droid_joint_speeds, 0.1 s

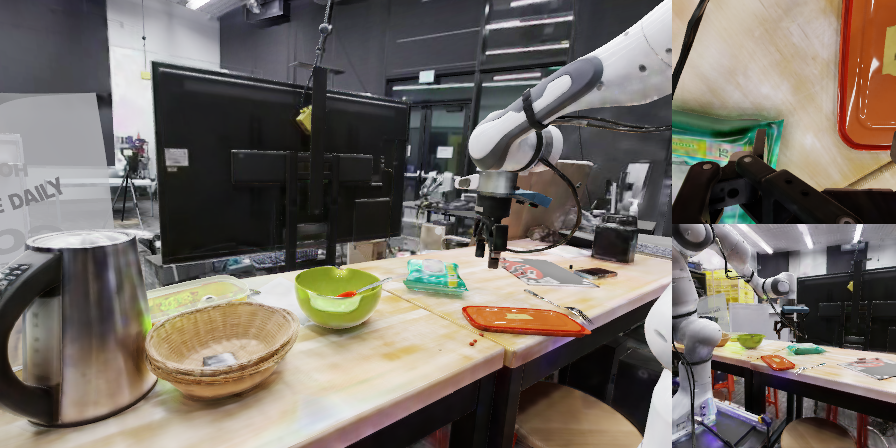R joints -5 -17 -19 -136 -6 121 -71, 413 -196 109, 1 0 -100, -76 65 -1, 88. Camera -31 583 331, 79 -59 -17, -59 -81 4

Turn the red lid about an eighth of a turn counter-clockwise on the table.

[0.00, -0.01, 0.00, -0.01, 0.00, 0.00, 0.00, 0.00]
